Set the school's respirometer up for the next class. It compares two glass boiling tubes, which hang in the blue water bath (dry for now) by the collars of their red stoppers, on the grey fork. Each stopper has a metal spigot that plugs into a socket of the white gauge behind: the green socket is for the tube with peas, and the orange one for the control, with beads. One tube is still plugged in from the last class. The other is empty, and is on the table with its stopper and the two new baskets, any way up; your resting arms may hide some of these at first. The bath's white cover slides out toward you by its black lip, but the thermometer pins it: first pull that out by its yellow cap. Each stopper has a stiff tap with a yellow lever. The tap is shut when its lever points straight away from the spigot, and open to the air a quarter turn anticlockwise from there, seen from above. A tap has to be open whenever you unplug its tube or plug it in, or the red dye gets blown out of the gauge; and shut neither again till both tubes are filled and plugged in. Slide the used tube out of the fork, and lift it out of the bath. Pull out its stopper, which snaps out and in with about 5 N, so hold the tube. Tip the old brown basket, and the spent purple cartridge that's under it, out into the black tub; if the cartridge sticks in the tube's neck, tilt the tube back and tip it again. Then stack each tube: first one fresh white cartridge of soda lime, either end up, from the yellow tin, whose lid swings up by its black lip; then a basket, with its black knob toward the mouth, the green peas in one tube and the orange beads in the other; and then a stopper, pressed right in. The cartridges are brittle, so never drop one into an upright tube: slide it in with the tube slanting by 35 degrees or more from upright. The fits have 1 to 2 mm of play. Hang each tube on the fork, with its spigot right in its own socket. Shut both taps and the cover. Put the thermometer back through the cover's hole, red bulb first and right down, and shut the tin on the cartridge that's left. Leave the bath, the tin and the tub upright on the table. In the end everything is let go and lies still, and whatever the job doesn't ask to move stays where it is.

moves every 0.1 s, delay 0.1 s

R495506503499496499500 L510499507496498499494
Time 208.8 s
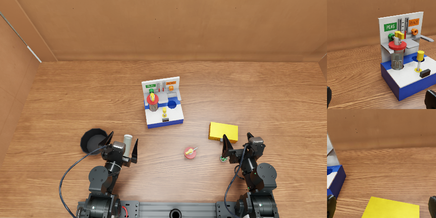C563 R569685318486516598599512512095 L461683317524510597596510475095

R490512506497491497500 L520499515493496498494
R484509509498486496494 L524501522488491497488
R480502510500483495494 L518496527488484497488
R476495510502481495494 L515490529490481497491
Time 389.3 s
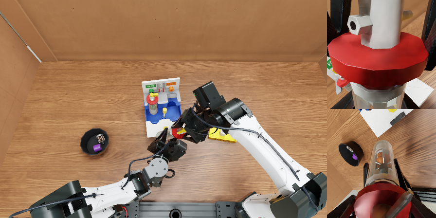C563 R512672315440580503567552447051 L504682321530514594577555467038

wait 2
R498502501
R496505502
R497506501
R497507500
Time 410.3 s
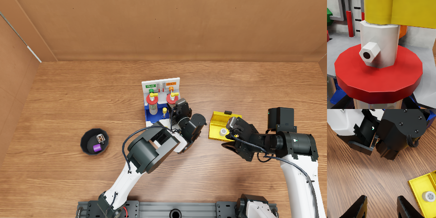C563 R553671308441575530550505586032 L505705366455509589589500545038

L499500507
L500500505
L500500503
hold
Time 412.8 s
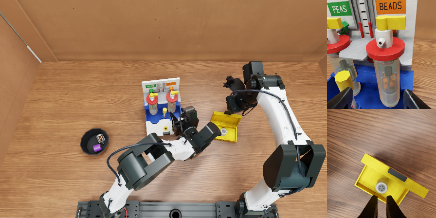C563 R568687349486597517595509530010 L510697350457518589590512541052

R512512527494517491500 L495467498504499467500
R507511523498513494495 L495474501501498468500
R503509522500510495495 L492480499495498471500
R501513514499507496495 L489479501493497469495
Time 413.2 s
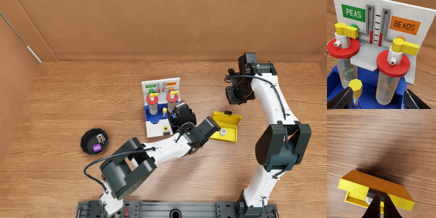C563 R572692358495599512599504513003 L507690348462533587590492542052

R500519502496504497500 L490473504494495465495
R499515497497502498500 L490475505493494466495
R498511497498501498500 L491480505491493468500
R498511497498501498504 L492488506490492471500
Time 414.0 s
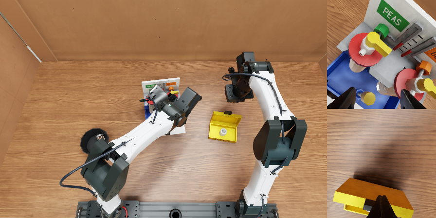C563 R573694360497599511600502508000 L496684352473571565569467564046

R499507498 L494496507488487475500
R500504499 L495498507487486477494
L494497506487485477494
L495496506488484478500
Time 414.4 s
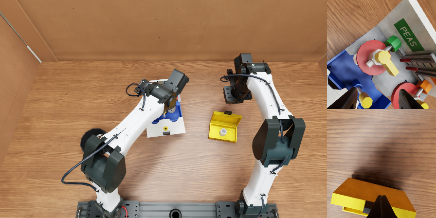C563 R572696359498600509600501508000 L491682355481585550551466579041

L496495505489484478500
L497494504489483479500
L498495502489484481500
L501496502492487485500
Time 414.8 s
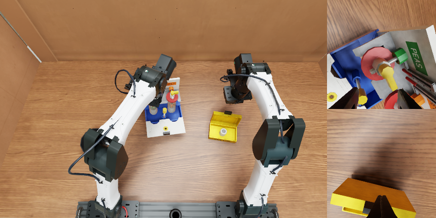C563 R573696359498600509600501508000 L487680357490593534530470591040

L502498501493488486500
L501498500492488487500
L499499501492489488500
L501501503495492490495
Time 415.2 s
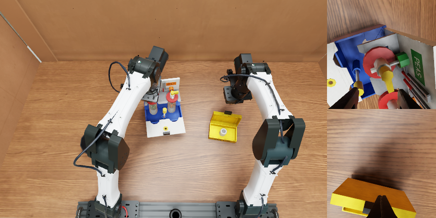C563 R573696359498600509600501508000 L486679358498597524515476596040

L503504503497494492495
L504504502497496495500
L503502501498497496500
L502501500499498498500
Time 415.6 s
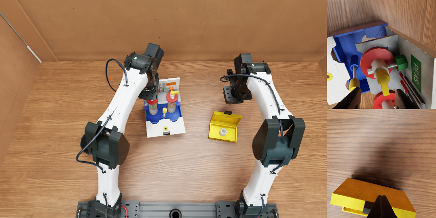C563 R572696359498600509600501508000 L486680359503598521509479597036

L502500498
L501500498
L501500498
L501500498
L501500498
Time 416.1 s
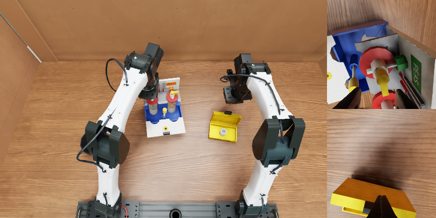C563 R572696359498600509600501508000 L486680359503598521508479597036

L501500498
hold
hold
hold
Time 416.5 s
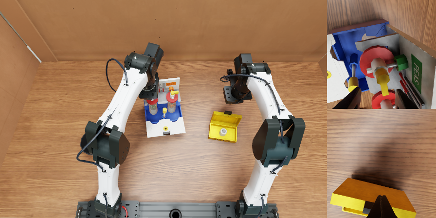C563 R572696359498600509600501508000 L486680359504598520507479598036

hold
R500506501 L501505500
R500513502 L501509502
R501524502 L502514504
R501531502499501500500 L502517506499500499500
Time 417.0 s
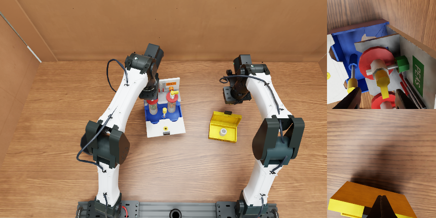C563 R572699360498599510600501508000 L486681360504598521507479598036

R501526500500501500500 L502517505
R500517499501501500500 L501517504
R499503493 L500516503
R498494487 L499514502
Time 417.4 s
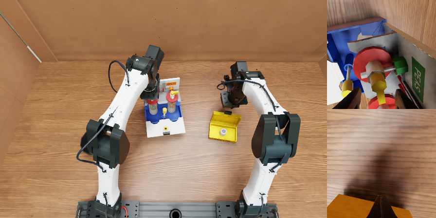C563 R572709360498599510600501508000 L487684361505598522507478597036

R497485477 L499511502
R496474472505500500500 L499510502
R495471468507500500500 L499510502
R495473468507501500500 L499509502
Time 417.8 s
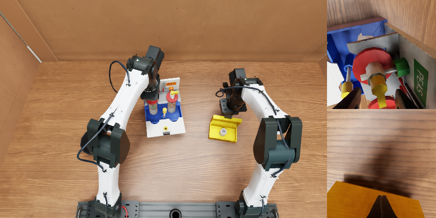C563 R571710351498600507600501508000 L487685361505598521507479597036

R496481467510501501500 L499508501
R496486467513501501500 L499504501
R496492466517501502500 L499502500
R496496468520501502500
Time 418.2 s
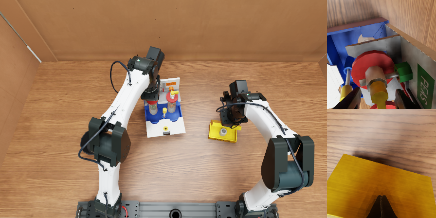C563 R569708340497599517600501509000 L487687362505598520507480598036

R497502471521502502500
R499506476518502502500
R500506481514502501500
R501505487511502501500
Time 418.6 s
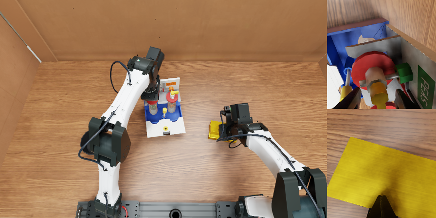C563 R566712331495592538600502509000 L487687362505598519507480598036

R501503493509502500500
R502501496507502500500
R502499498506502500500
R502498499506502500500
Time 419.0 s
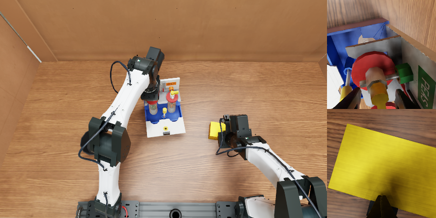C563 R566717327495590544600501509000 L487687362505598519507480598036

R502497500507501500500
R502498499505501500500
R502500497503501500500
R502502496503501500500
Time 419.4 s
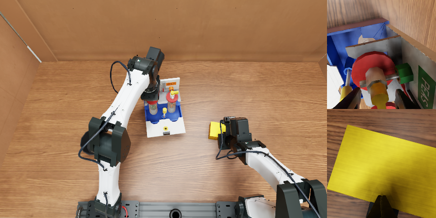C563 R566717327494587549600502509000 L487687362505598519507480598036

R502502496
R502502496
R502502496
R502502496
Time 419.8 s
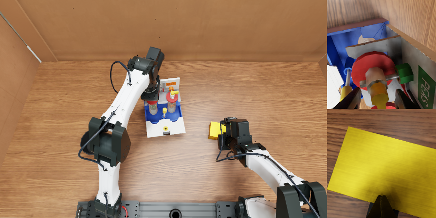C563 R566717327494586551600502509000 L487687362505598519507480598036

R502502496
R502502496
R502502496
R502502497
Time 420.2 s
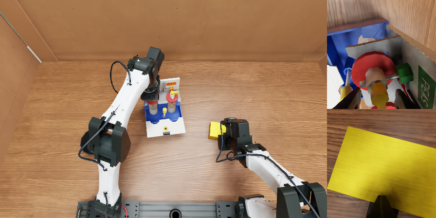C563 R566717327494585552600502508000 L487687362505598519507480598036

R502502498
R501502498
R501501498
R501501499
hold
R501493499500500499507 L500499500501500500495
R501487498 L500499500501500500495
R500482499 L499498499501500500494
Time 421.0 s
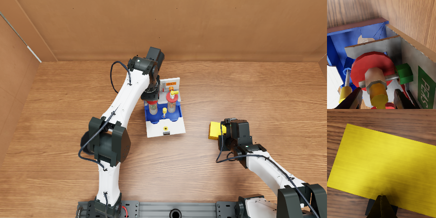C563 R566717325495586551600501508000 L487688362505598519507480598032

R498480505503500501500 L500497500501500500494
R497478509505500501500 L499496500501500500494
R496475512507500502500 L500496500501500500494
R495472513508499502500 L500495500501500500494
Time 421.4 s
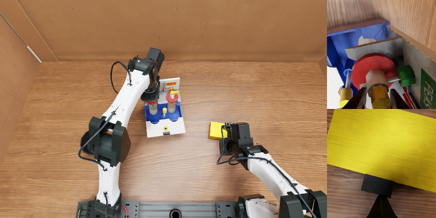C563 R568718320497590544600499507000 L487688362504598519507481598023

R495472513509499503500 L500496500501500500494
R494474516509499503500 L499495500502507502500
R494476517509499503500 L499494500502515504500
R494479517508499503500 L499494500503533508500
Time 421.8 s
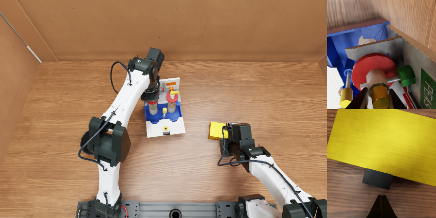C563 R568716319498589545600499507000 L487688362504598519509481598020

R494479517508499503500 L499494500504548512507
R494479517508499503500 L500494501505561515500
R494479517508499503500 L499494502506568517500
R494481516507499502500 L498495502506573518500
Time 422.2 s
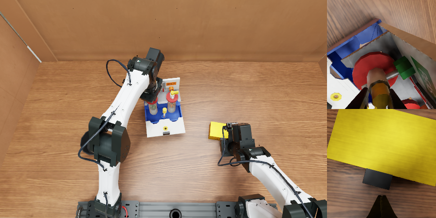C563 R568715319497589546600499507000 L487688361504598518549482585021

R495485513505499502500 L498495502506575518500
R496491508503499502500 L498495503506575518500
R497496504 L499496504506575518500
R498498502 L499496504506571517500
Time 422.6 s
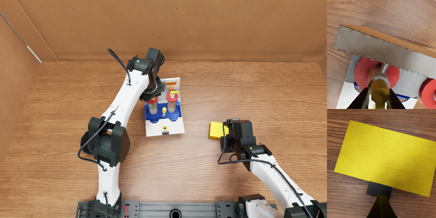C563 R567712323497587550600500507000 L485688361504598518594491532018

R499499501 L500496504506566515500
L501496504505549511500
L501497503504534507500
L502497502503520504500
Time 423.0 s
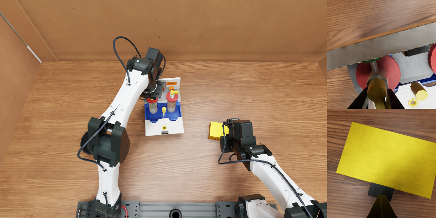C563 R567711323496587550600501508000 L484688362503598520597502476018

L504497502502513502500
L505497502502509501500
L505497502502507500500
L505497502502507500500
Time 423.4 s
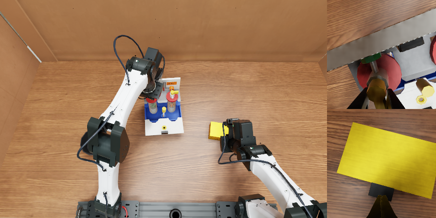C563 R567711323495586550600501508000 L483688362503598520595504468018

L504497502502506500500
L504497501502505500500
L503498501501503500500
L502498500
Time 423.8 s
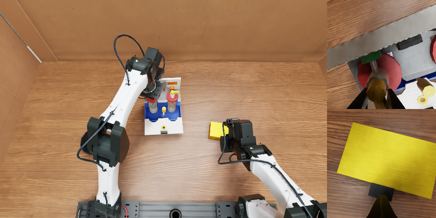C563 R567711323495586550600501508000 L483688363503598521593505464019

L502498499
L502498499
L502498499
L501498499
L501498500
L502498499
L501498500
L501498500
L501498500
L501498500500500500527
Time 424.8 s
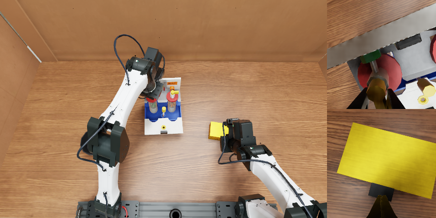C563 R567711323495586550600501508000 L483688363503598521593505463019

L501498500501500500527
L500499500500499499513
L496501501500497499500
L496503502499497500500
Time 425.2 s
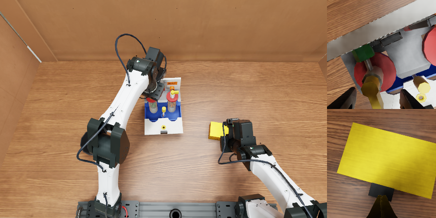C563 R567711323495586550600501508000 L485686362504597523592506460045

L497503501
L502496499500498499500
L505488498
L507480494501497499500
L508475493501495498500
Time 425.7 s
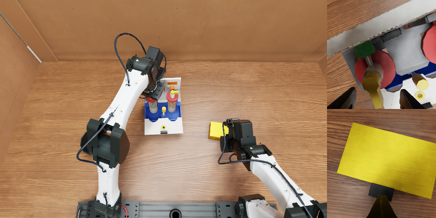C563 R567711323495586550600501508000 L485684362504597522592506461045

L510484492498490497500
L511490495498484495500
L511496498497478494500
L512500497496474493500
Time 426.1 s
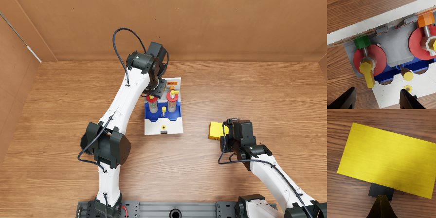C563 R567711323495586550600501508000 L487677359504597523595503470045

L513501500496472492500
L513506500494471492500
L513509501494471492500
L513512501494471493500
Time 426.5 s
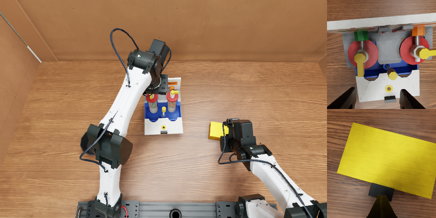C563 R567711323495586550600501508000 L490673358507597524600494496045

L513514501493471493500
L513514502493470493500
L513514504494470492500
L514515504494470492500
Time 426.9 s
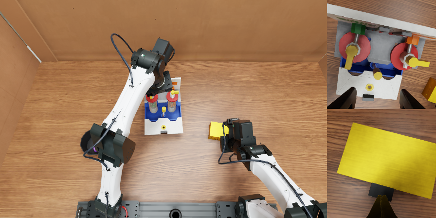C563 R567711323495586550600501508000 L494673358508597524596486523045

L514515505495470492495
L514516506495470492495
L514517506495470492500
L513517506494470492500
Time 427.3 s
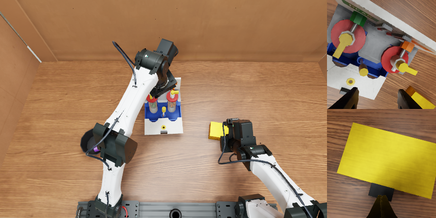C563 R567711323495586550600501508000 L498673358510596524584479550040

L513518506494470493500
L513518507495470493500
L511518507495471494500
L509517507496472495500
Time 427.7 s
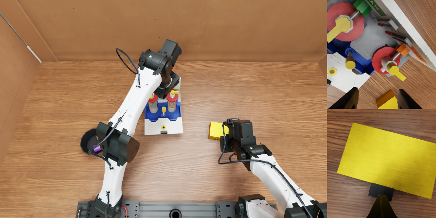C563 R567711323495586550600501508000 L502674359512596525565474572040

L508518507496472495500
L509518507496471495500
L509519506495470495500
L509519506494470495500
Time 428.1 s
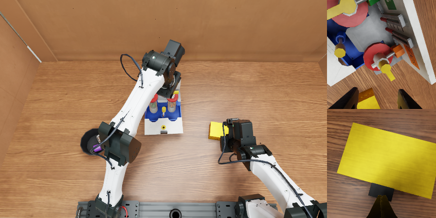C563 R567711323495586550600501508000 L505674360513596526541471586040

L508522506495474497495
L505524504495479499495
L503526502494484501500
L500529501493487502500
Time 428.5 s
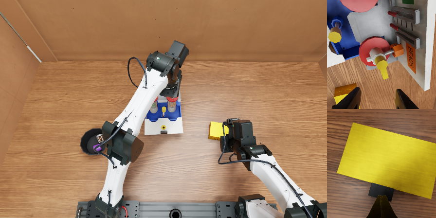C563 R567711323495586550600501508000 L508675361514595527518470594036

L498525502494490501500
L496520503496493500500
L495519502496495501500
L496516499496497502500
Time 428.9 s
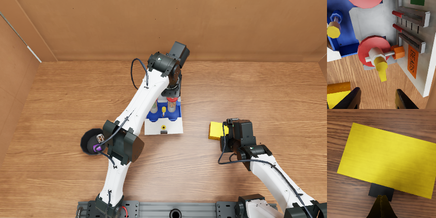C563 R567711323495586550600501508000 L509677361514595527510471595036

L496513499496498502500
L496512499497498502500
L497512499497499502500
L496512499497499502500
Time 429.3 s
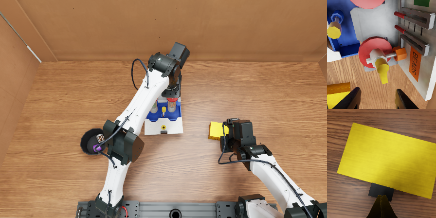C563 R567711323495586550600501508000 L509677361513595527509472596036

L497510499497499502500
L497508500
L498506501
L498506501
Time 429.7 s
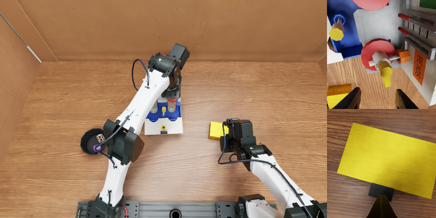C563 R567711323495586550600501508000 L509678361513596526509473596036

L498506501
L499505501
L499503501
hold
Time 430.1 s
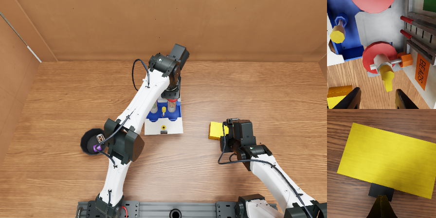C563 R567711323495586550600501508000 L508680361512596524508475596036

hold
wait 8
L498504504500501499500
L496509507500503499500
L496511507499503500500
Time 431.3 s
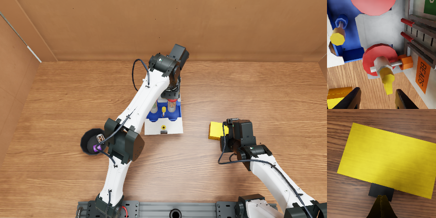C563 R567711323495586550600501508000 L508680362511596525508474596036

L500515504498505501500
L505517502497506501500
L506515502498507500500
L507512503499507500500
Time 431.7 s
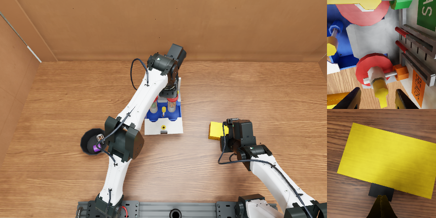C563 R567711323495586550600501508000 L506683364510597524510475596036

L506508502500506499500
L506508502500504499500
L507508503500503498500
L506509501499503499500
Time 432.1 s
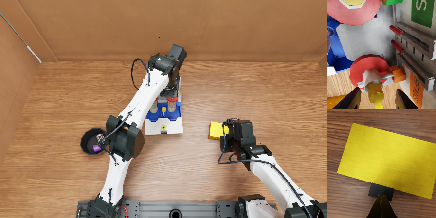C563 R567711323495586550600501508000 L507685365511596525513473596036

L505509499498503499500
L505508498498503499500
L504506498499503499500
L504505498499502499500
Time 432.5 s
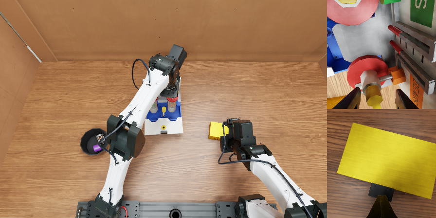C563 R567711323495586550600501508000 L507685366511596525513473595036

L504506498498502499500
L503504497
L503504498
L502503498
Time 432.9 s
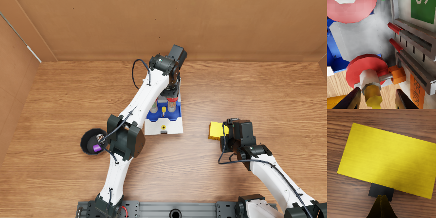C563 R567711323495586550600501508000 L508686366512596525514474595036

L501503498
L501502499
L500502499
hold
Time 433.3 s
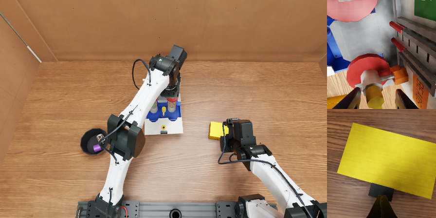C563 R567711323495586550600501508000 L508687366513596524515474596036

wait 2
L505496496501501500500
L509494494
L509493494
L508492495503500500500
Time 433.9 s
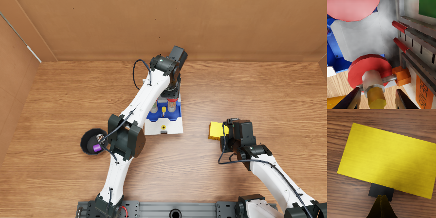C563 R567711323495586550600501508000 L509687365512596523515475596036

L505492498503499500500
L501492500503498500495
L500488502504498500495
L499488502504498500494
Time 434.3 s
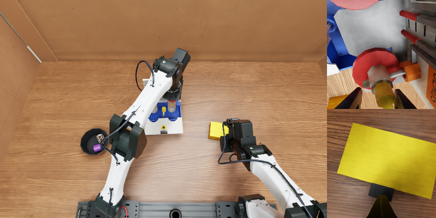C563 R567711323495586550600501508000 L511689364512597522517476596033

L500488502504498500494
L500489501504498500494
L500489501503499499494
L500489500503499499494
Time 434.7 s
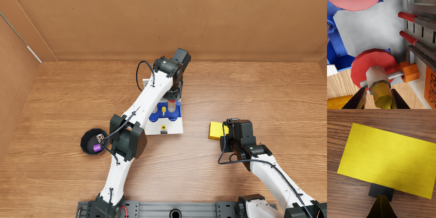C563 R567711323495586550600501508000 L511688364511597523516475596024

L500491500502500499494
L500493500
L500494500
L500494500
